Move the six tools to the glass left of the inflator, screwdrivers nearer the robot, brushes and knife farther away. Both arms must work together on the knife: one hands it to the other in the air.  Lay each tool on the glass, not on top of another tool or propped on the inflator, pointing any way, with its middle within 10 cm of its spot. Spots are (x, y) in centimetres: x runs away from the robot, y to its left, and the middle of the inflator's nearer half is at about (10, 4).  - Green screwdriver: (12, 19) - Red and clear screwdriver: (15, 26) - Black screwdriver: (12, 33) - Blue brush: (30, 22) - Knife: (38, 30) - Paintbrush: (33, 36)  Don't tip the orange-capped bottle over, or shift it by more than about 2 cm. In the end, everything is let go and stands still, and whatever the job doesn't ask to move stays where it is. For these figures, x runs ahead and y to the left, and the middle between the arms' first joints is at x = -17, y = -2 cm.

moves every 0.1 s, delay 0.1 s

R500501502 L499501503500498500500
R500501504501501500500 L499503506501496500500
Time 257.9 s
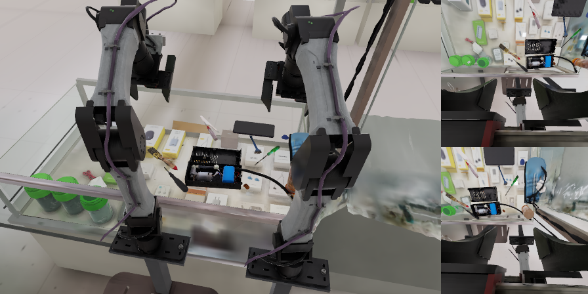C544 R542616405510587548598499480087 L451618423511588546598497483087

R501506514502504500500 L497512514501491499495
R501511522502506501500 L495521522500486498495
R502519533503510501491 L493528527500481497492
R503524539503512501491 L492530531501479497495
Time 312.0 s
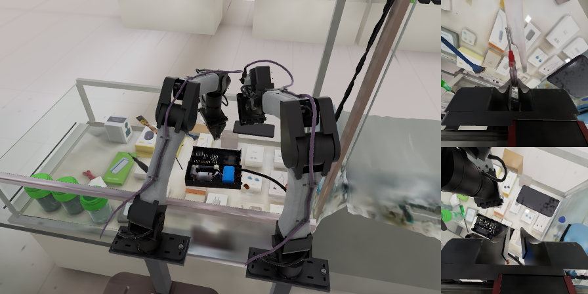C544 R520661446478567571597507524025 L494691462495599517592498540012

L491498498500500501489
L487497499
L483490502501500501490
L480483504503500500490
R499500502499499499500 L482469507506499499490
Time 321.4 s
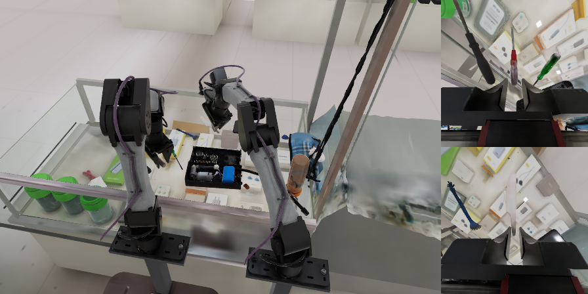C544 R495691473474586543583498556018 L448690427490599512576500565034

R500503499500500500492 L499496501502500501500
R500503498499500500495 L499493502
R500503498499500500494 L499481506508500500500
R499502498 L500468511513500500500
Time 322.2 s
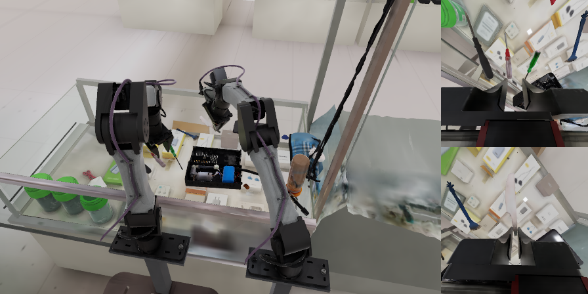C544 R496691474474586543583498555011 L449679432495596527576486564035

R497486501502500502490 L510479547519505478500
R496474502504500503490 L510480551520507478500
R488465499504500508490 L509480552520509478500
R480457497503500513490 L508478551522510478500
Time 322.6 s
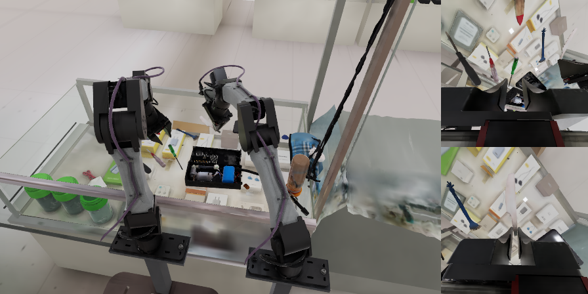C544 R496691473474586543583498555011 L450674444515590540571462559035

R469454490499501520490 L504474549523511479505
R458451486497500526490 L502470548524512480505
R452448481494500529490 L499470544524512482500
R448444480494500531490 L497470540524511484500
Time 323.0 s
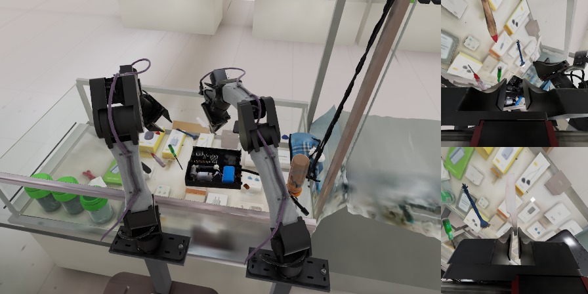C544 R489690469463585537584515552011 L450668456535578552564440547039

R448440480493499531490 L497478529519509489500
R460441488498499525490 L499485520514507493500
R462437491499499524490 L500490516511506496500
R471440496502499519490 L500493513509504498500
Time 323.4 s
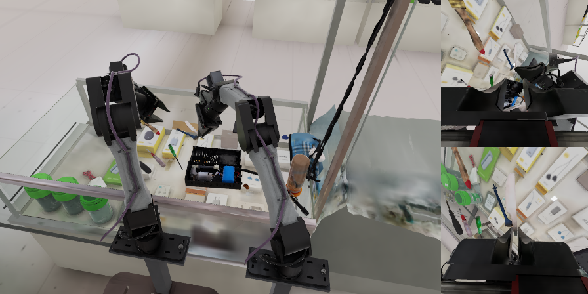C544 R479688461447581526580537547011 L449664460544569558560430538039

R471437496502499520490 L498495512508503499500
R471436495501499520490 L497496511508503499500
R472435494501499521490 L497497511508503499500
R474437496503499519490 L497497511507502500500
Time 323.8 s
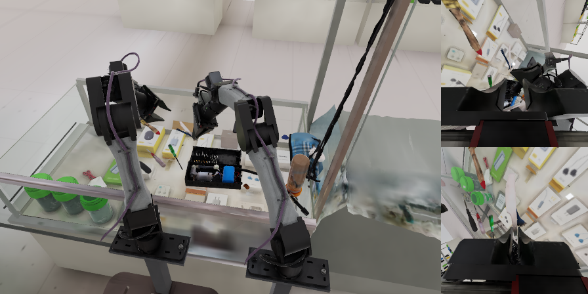C544 R474685458439577520576550541011 L449664461545568558559428537039

R477438497504498517490 L497498510507502500500
R478438501506498516490 L498498509506502500500
R480439502507498515490 L498498507505502500500
R481440502507498515490 L499499504
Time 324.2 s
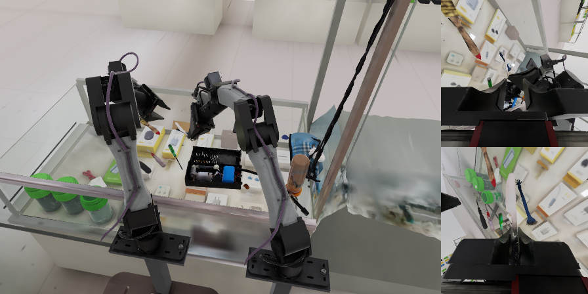C544 R471683455433573515572559536011 L449663463547564561560426532039

R482440503507498514490 L500499502
R482441502507498514490
R483442503508498513490
R485443504509498512490
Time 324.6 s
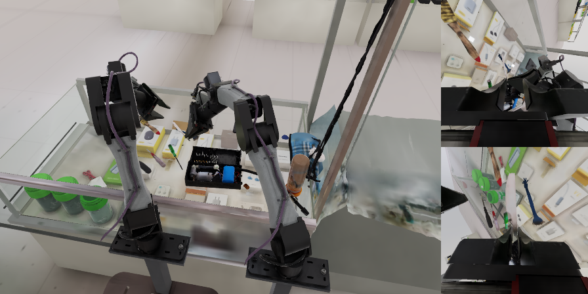C544 R469681453431571513570563534011 L449663464547563561560426531039

R487444506511498511490
R488446507511498510490
R489446508512498510490
R489447508512497510490
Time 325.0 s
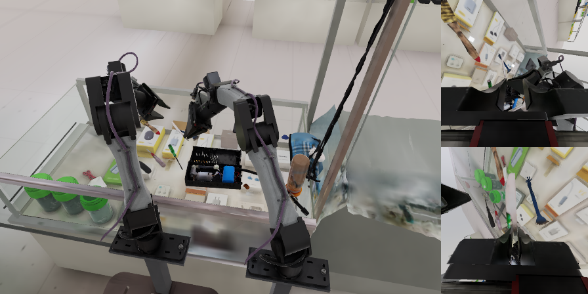C544 R469680453430570512570564533011 L449663464547563561560426531039

R489447508512497510490
R490451508511498509490
R493461507509499506490
R495475505506499504490
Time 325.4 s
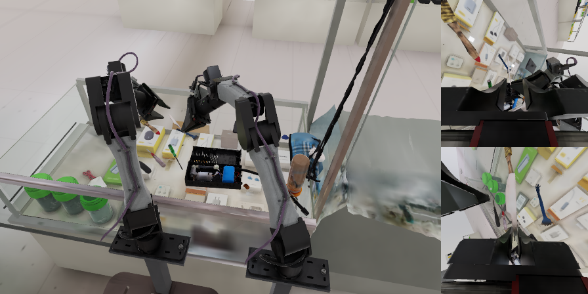C544 R467670454425564516564566539011 L449663464547563561560426531039

R498490504503500501490
R500501502
R501505501
R501505501
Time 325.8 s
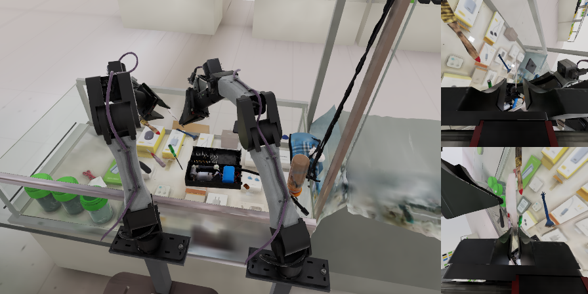C544 R466666455423562518563566542011 L449663464547563561560426531039

R501505501
R501504501
R501504500
R501505500
R501506500
R501506500
R501505500
R501505500 L500500500
R502505500 L500500501
R502505500 L502501506
R501505500 L503503510500499500500
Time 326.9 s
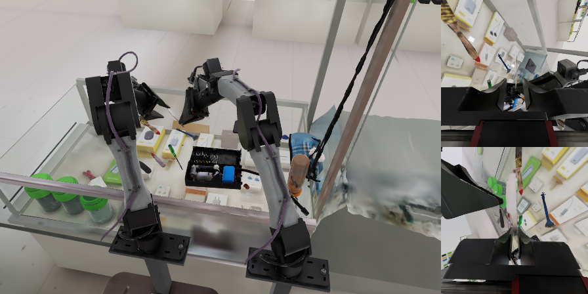C544 R466666455424562518563565542011 L448663464547563562560426530039

R501504499 L505506512
R501504499 L506507512
R501504499 L507506512
R501504499 L506503512502499501500
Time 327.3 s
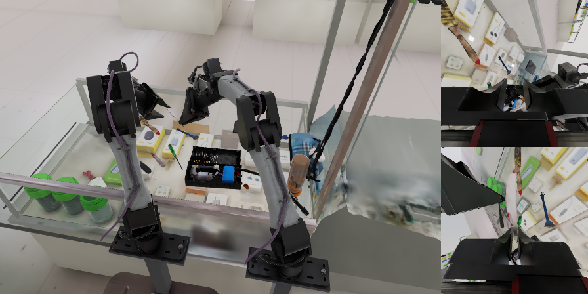C544 R466666455424562519563565542011 L449665466547564560559426532039

R501503499 L505503512503499501500
R501504499 L505504513503499501500
R501504499 L505505512
R501503499 L505504511
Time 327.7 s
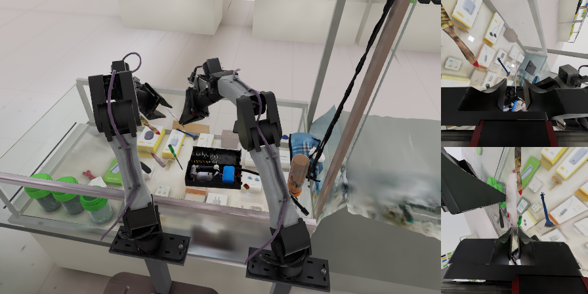C544 R466666455424562519563565542011 L450666468547564560559426532039

R501503499 L504502509
R500503499 L503500508
R501503499 L502500508
R501503499 L502500507
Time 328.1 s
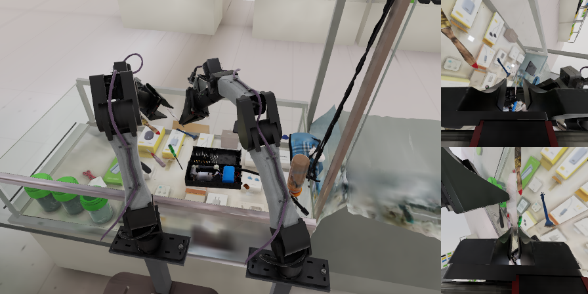C544 R466666455424562519563565542011 L451666468547564561559426532039

R500503499 L502500507
R500503499 L502500506
R500503499 L501501504
R500503499 L500501502
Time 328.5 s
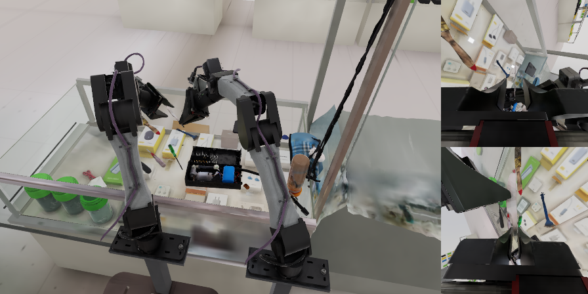C544 R466666455424562519563565542011 L451666470546563562560426531039

R500503499
R500503499
R500503499
R500502499
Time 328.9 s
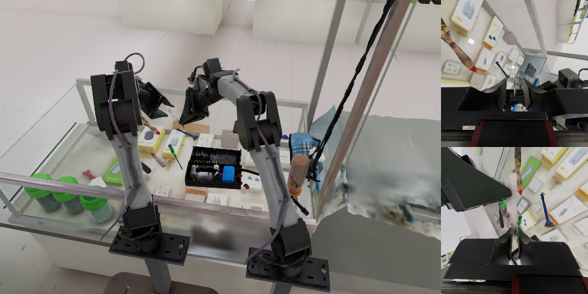C544 R466666455424562518563565542011 L451666470546563563560426530039

R500502499
hold
hold
hold
L501502500499501500461
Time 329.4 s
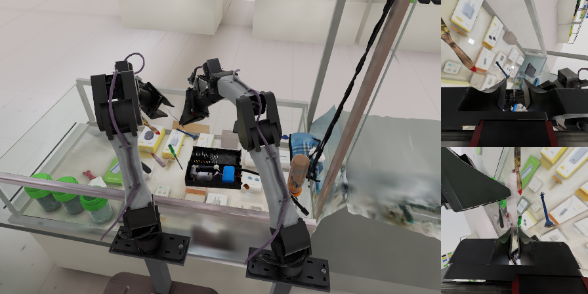C544 R466667455424562518564565541011 L451666470546563563560426530039

L502503501499501500461
L502503502499501500480
L502500501
R500498500 L502498501
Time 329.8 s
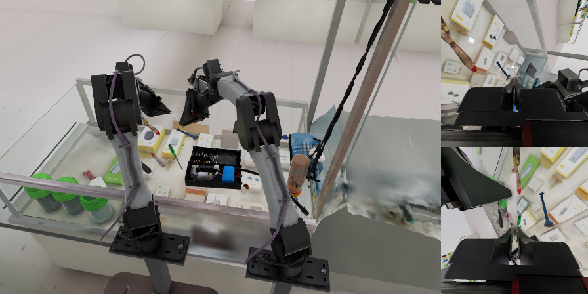C544 R466667455425563518564565541011 L451668470546564562560426531001

R500497500 L502498501
R500497500500499501525 L502498501
R501497499500499501525 L502497501
R503495499500499501521 L501497501
R504494499
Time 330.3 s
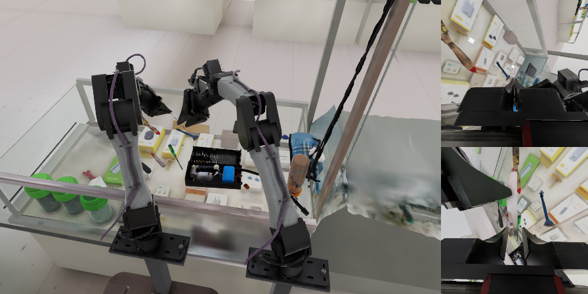C544 R466668455425563518564565540035 L452667471547563562560426530001

R513486497
R522477495 L499502498
R524463494504499502500 L498503499498498500500
R525444496508499504500 L498503500498497500500
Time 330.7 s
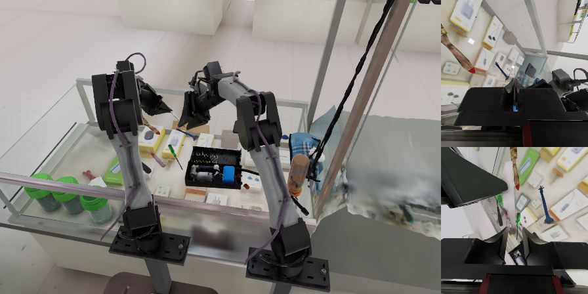C544 R469670452426566514566566537035 L452667471546563562560426530001

R520434498512499505500 L497503501498497500500
R513423498516498507500 L494506508495494501500
R507423495517497507500 L491509515493490502500
R506434494514497506500 L491509516492489503500
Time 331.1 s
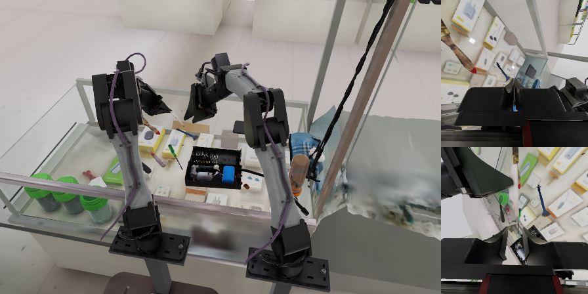C544 R473657453425563520564564541035 L450668473543565562560428534001

R506447495511498505500 L489512520490485504500
R506457496510498504500 L486515526488481505500
R505463497509498504500 L482518532487477506500
R505464498509498504500 L480521532487475507500
